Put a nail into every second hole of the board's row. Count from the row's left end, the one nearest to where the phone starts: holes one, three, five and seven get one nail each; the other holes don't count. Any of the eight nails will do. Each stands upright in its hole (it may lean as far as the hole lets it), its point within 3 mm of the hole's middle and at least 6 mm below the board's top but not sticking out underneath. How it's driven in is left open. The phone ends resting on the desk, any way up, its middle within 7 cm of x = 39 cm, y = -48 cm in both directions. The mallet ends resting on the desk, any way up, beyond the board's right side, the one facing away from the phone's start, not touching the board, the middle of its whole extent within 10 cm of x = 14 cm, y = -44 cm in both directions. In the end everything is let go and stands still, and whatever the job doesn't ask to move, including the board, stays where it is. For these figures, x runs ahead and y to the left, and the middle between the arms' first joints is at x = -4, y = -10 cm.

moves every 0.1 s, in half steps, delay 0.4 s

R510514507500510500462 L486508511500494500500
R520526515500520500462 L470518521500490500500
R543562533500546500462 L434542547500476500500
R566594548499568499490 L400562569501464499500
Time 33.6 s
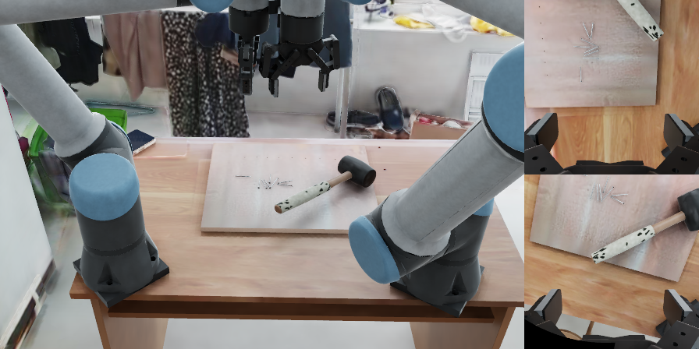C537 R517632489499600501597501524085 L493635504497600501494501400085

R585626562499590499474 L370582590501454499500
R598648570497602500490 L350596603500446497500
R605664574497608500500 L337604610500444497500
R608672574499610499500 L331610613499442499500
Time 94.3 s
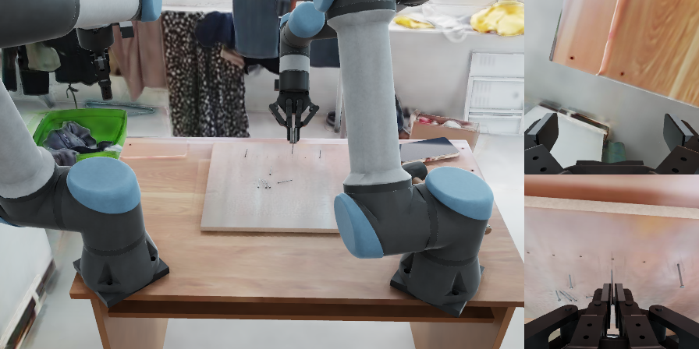C537 R520695546497574432600504500004 L411660543501600500528500404084

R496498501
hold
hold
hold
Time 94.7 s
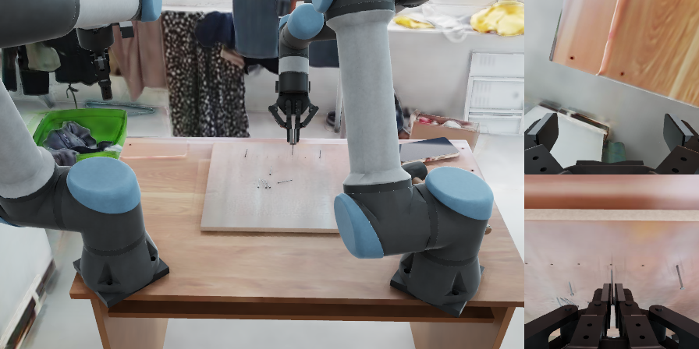C537 R520696546497574432600500497004 L411660543501600500528500404084

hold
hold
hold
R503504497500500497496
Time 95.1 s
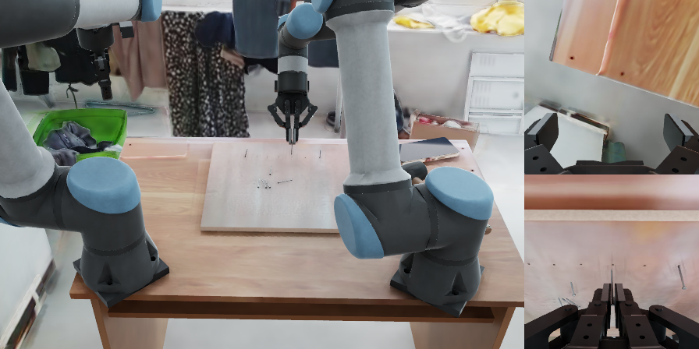C537 R519696546498574433600500497004 L411660543501600500528500404084

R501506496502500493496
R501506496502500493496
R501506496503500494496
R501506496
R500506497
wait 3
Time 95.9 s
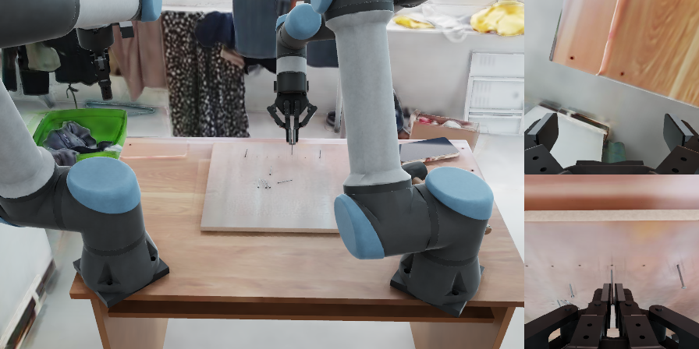C537 R519697546499574433600498497004 L411660543501600500528500404084

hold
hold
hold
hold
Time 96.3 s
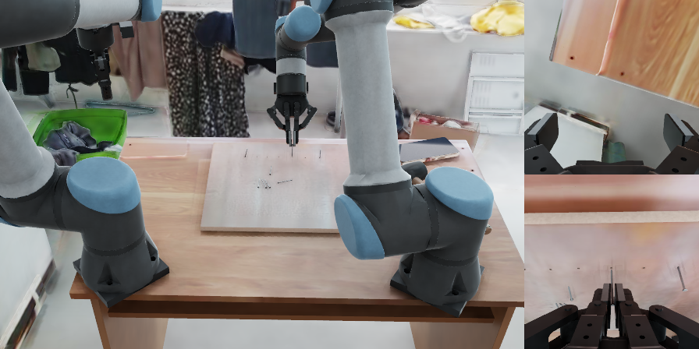C537 R519698546500575433600497497004 L411660543501600500528500404084

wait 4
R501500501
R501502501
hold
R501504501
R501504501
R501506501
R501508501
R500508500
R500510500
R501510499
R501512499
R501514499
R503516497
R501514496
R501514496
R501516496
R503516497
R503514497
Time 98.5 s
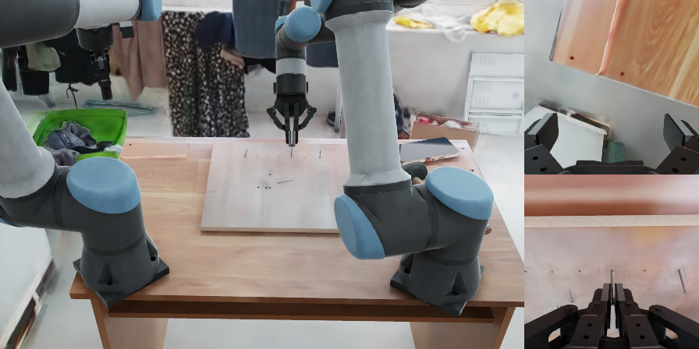C537 R519698546500575434600497497004 L411660543501600500528500404084

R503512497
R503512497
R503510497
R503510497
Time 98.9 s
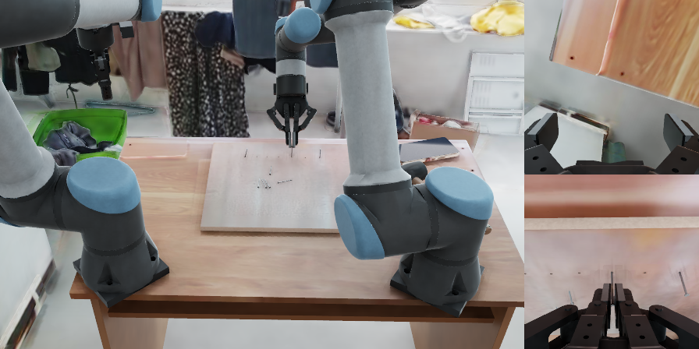C537 R519699546500575434600497497004 L411660543501600500528500404084

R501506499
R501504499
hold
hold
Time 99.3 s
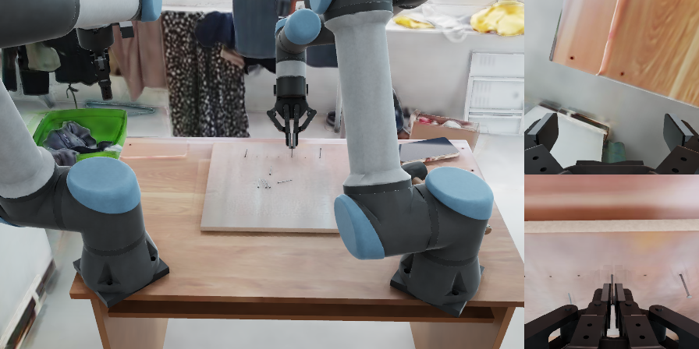C537 R519700546500575434600497497004 L411660543501600500528500404084

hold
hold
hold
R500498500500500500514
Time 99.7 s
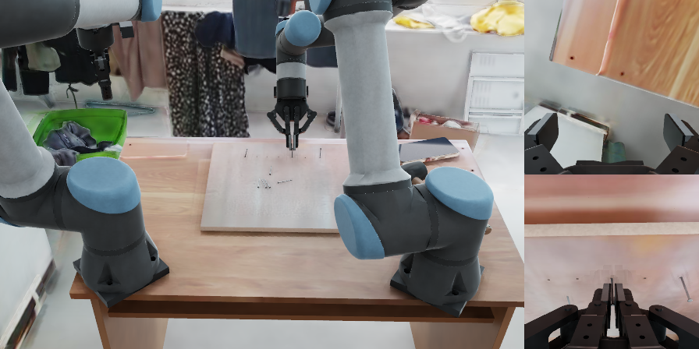C537 R519701546500575434600497497004 L411660543501600500528500404084

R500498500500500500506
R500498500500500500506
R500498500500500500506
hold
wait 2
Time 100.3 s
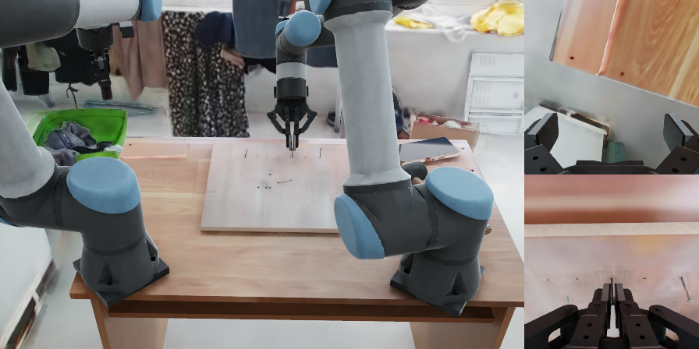C537 R519701546500575433600497497008 L411660543501600500528500404084

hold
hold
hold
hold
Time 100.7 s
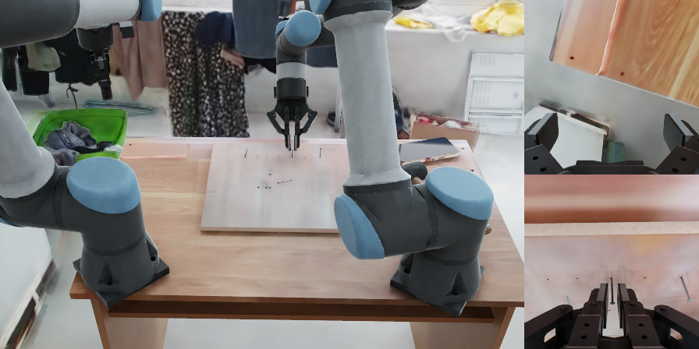C537 R519700546500575433600497497010 L411660543501600500528500404084

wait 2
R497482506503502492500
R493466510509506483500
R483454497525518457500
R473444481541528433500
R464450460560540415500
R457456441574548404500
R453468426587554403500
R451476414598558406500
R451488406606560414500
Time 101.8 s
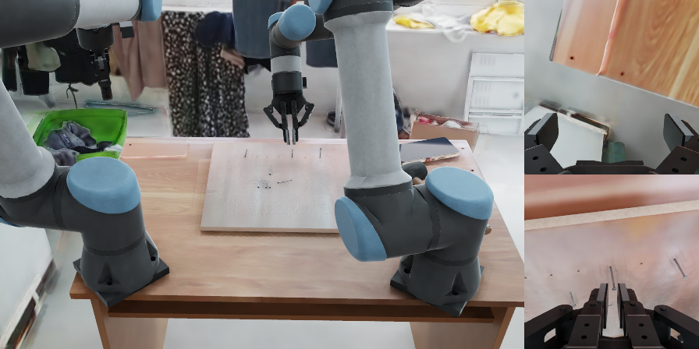C537 R518696546508579439598482490010 L411660543501600500528500404084

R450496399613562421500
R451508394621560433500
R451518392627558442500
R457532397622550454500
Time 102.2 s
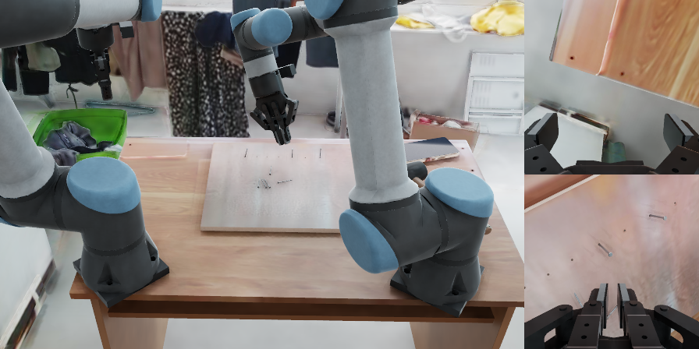C537 R513691538533587463579454460010 L411660543501600500528500404084

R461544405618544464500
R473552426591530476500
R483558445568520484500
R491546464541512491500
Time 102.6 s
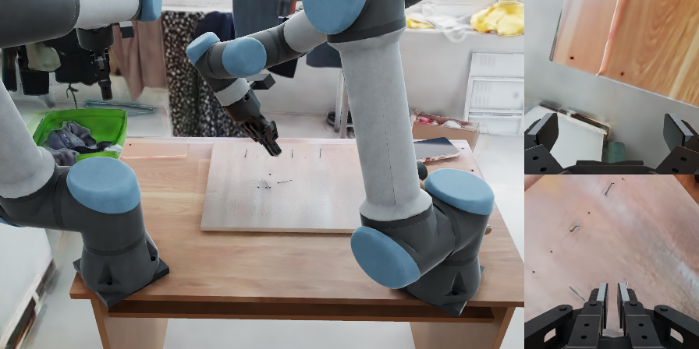C537 R507692526555584495549463422010 L411660543501600500528500404084

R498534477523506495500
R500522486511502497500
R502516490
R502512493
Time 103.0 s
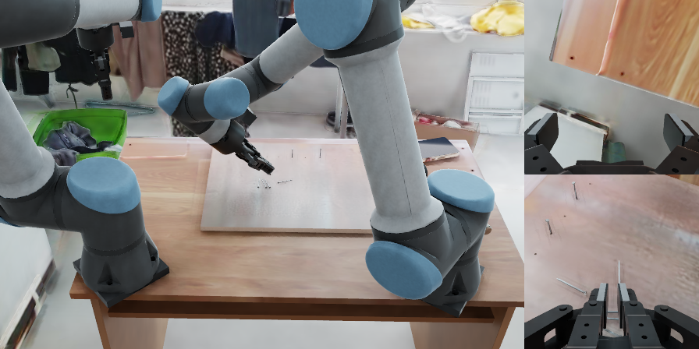C537 R504697517565573518533494406010 L411660543501600500528500404084

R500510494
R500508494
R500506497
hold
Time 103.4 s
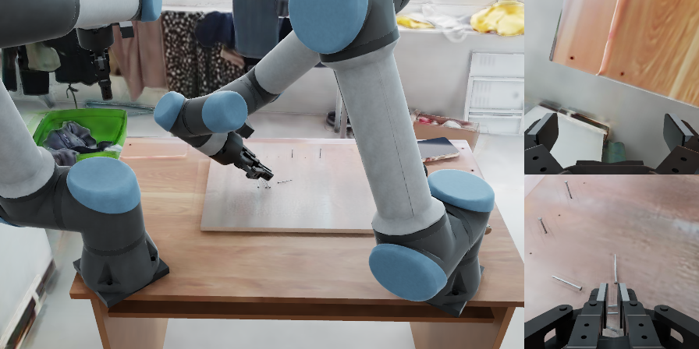C537 R503699516566571522531501405010 L411660543501600500528500404084

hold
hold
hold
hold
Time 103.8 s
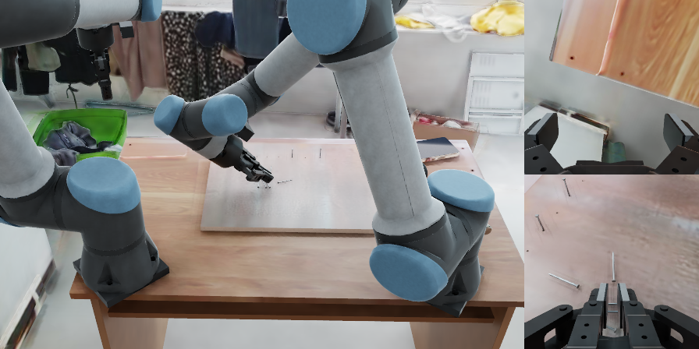C537 R503700515567571523532501405010 L411660543501600500528500404084

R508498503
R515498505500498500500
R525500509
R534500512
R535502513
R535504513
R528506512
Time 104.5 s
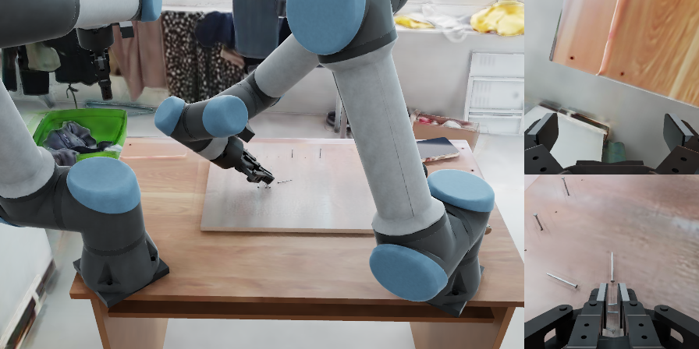C537 R504701515567571523532500405010 L411660543501600500528500404084

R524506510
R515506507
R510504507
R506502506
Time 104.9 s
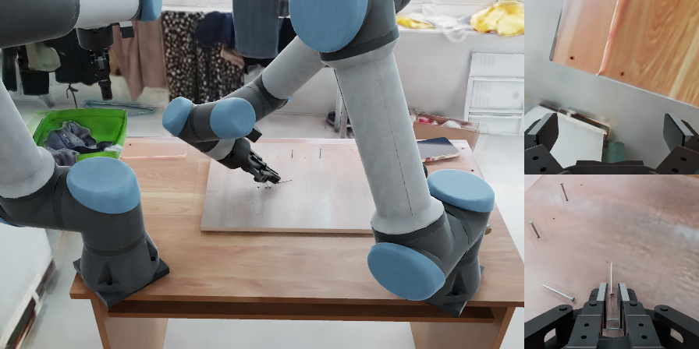C537 R508701516567571523533500406010 L411660543501600500528500404084

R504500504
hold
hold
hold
